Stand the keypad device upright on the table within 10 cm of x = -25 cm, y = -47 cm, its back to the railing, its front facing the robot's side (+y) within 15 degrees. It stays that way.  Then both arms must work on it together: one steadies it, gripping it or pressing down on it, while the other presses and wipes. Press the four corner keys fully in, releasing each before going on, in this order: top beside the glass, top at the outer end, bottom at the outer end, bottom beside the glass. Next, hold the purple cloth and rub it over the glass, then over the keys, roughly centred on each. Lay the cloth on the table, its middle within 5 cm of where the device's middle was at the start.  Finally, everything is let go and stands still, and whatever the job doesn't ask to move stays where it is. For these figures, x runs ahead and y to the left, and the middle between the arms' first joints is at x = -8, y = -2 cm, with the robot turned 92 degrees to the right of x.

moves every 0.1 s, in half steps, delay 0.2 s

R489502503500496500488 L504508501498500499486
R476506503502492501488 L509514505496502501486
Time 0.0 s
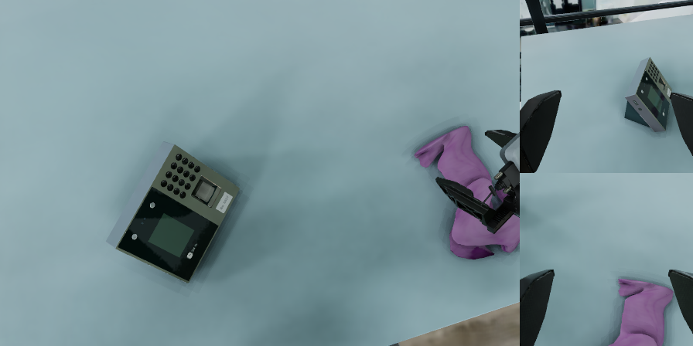C579 R560675289444560557576510565082e585670231 L438653234510527596599498490082e450673179

R467506505502490501493 L512520508495502503492
R465506504502490499500 L514520508493502502500
R465504506502488499500 L514520508495502503500e515502484
R465506504502488501500 L515522507493502502500e517500480
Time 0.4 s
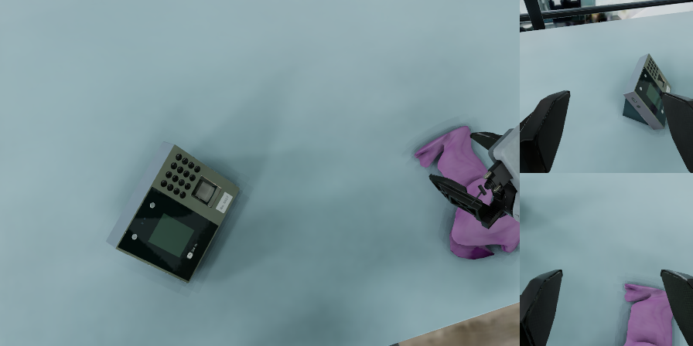C579 R556676290441559554572510568070e584670232 L439656235511529595599498490068e452673179

R463506504502488501500 L519520508495506503500
R476504503502492501500e501496504 L511510505
R474504505502492499487e503496505 L511512505497502503486
R468504503502488501487 L511516505495502503486
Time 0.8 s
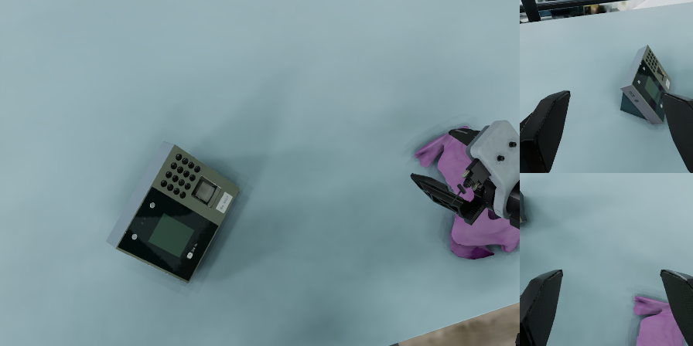C579 R551678291438559552569509572070e583671234 L441659236512532594599498489068e454674177

R463506504502488501493 L515520507493502502493e517496480
R463506504502488501500 L515522507493502502500e518492474
R463506505502488501500 L519518508495506503500
R463504505502488501500 L516516509497504503500
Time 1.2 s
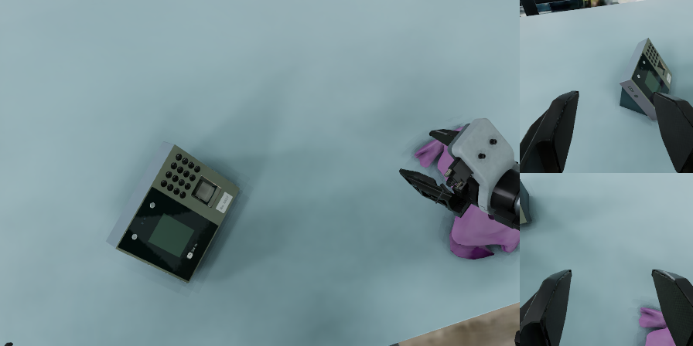C579 R546679291435559549565509576057e582671235 L443663237511537592599498489055e456675176

R465506506502488501500 L514518508495504503500
R476504503502492501500 L511514505e514492481
R476504503502492501487 L509514505495502503486e515488477
R471502506502490501487 L513514506498502501486
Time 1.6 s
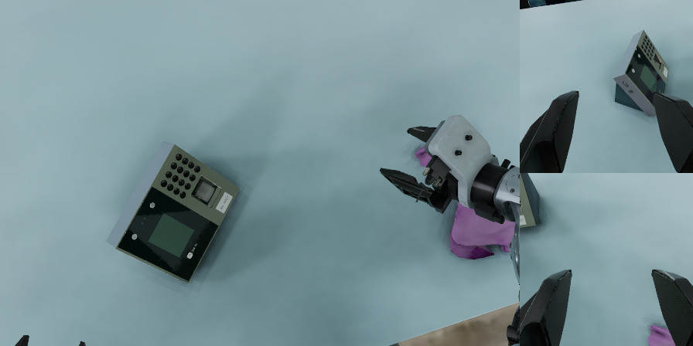C579 R541680292433558545560508579057e581672237 L445666238513539591599499487055e458674174

R465502506504488501494 L512516508498502501492
R465504506502490501500 L515520507
R465506506504490501500 L513520506495502503500
R465506506504490499500 L509522505493500504500e511490485
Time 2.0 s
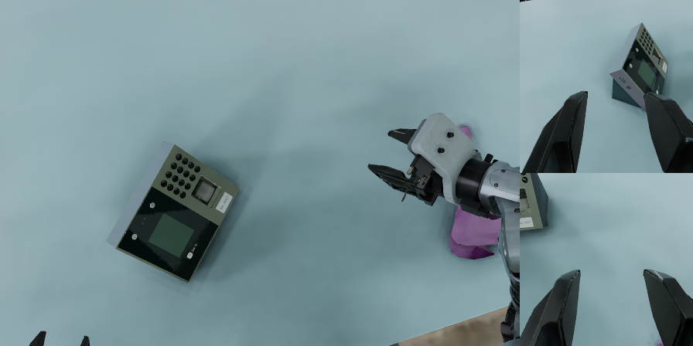C579 R535681292429558541555508583044e579673240 L448669239515541590599498485042e460673171

R467506507504490499500 L511522505493502504500e508486481
R477500508502492499500 L511514505
R477502508502492499487 L512510508499504502486
R472502508504492499487 L511514505497502503486
